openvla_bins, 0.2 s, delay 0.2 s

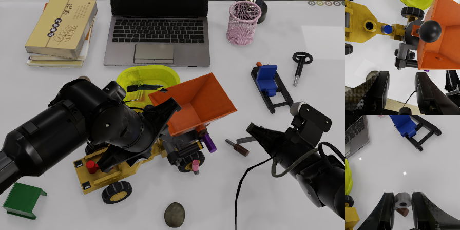R 205 45 743, -13 -26 96, 84 48 24, 20. L -32 51 623, 32 25 91, 75 -65 -8, 30. Camera 726, 0 -56 -83

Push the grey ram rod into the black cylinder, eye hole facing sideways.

118 127 121 141 117 116 0 128 127 136 127 127 129 88
